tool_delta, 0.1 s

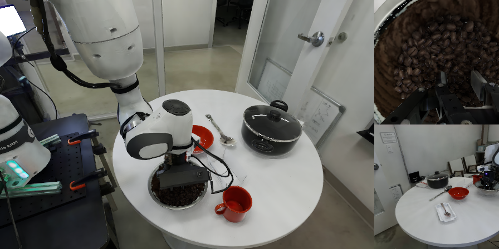R -19 622 407, 0 100 0, -98 0 -18, 37. Camera 658, 2 64 77, 100 -3 0

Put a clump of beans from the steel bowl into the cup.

R499503490500500501499
